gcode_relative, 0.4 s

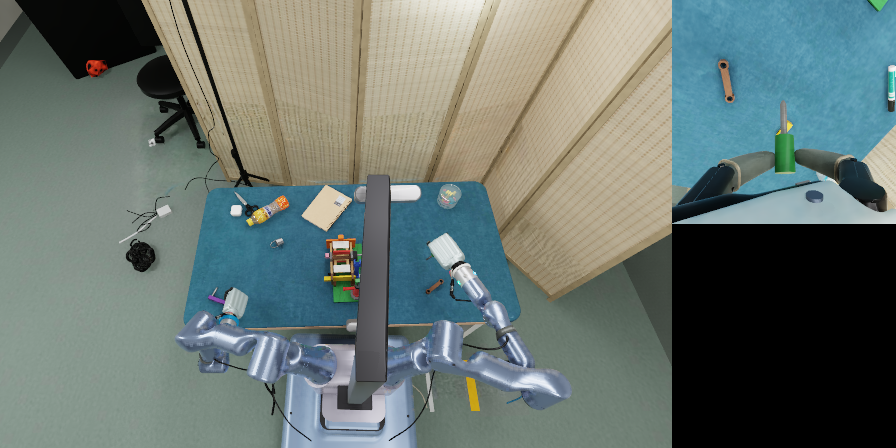R 367 -303 271, 33 -4 -94, 80 55 25, 15, tips -6 77 131, -4 117 139, -12 86 85, -30 86 81, -49 91 78. L 262 473 18, 18 47 -86, 94 -34 1, 30, tips -8 68 135, -6 122 142, 5 86 85, 23 87 81, 41 93 78. Camera -154 43 1403, 49 1 -87, -1 -100 -1

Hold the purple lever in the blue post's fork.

T1 G91 G1 X0.0 Y0.0 Z0.0 A0.0 B0.0 C0.0 S0.0
T2 G91 G1 X1.9 Y4.2 Z-8.0 A0.0 B0.0 C0.0 S26.4
